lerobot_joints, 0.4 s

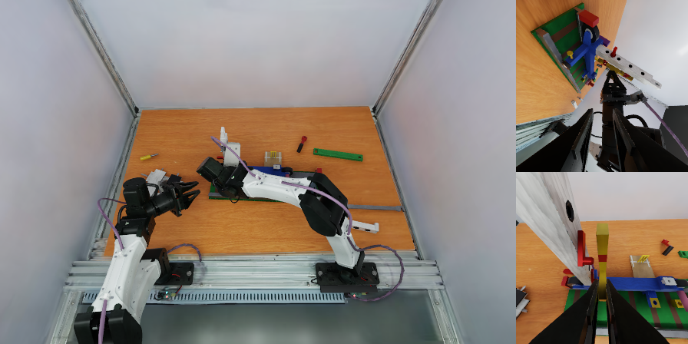R joints 62 118 93 -29 50 46, 350 74 155, 85 -3 -53, -3 -100 1, 8. L joints 5 36 20 -12 51 -95, 229 193 183, 61 -73 -30, 54 10 84, 27. Camera -173 -9 944, 52 0 -85, 0 -100 0
{"right_j1.pos": 61.5, "right_j2.pos": 118.3, "right_j3.pos": 93.0, "right_j4.pos": -28.9, "right_j5.pos": 50.2, "right_j6.pos": 45.9, "right_grip.pos": 8, "left_j1.pos": 5.2, "left_j2.pos": 36.5, "left_j3.pos": 20.0, "left_j4.pos": -12.1, "left_j5.pos": 51.3, "left_j6.pos": -94.7, "left_grip.pos": 29}

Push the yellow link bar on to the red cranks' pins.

{"right_j1.pos": 63.6, "right_j2.pos": 117.0, "right_j3.pos": 90.7, "right_j4.pos": -29.0, "right_j5.pos": 52.5, "right_j6.pos": 49.0, "right_grip.pos": 0, "left_j1.pos": 5.2, "left_j2.pos": 36.5, "left_j3.pos": 20.0, "left_j4.pos": -12.1, "left_j5.pos": 51.3, "left_j6.pos": -94.7, "left_grip.pos": 29}
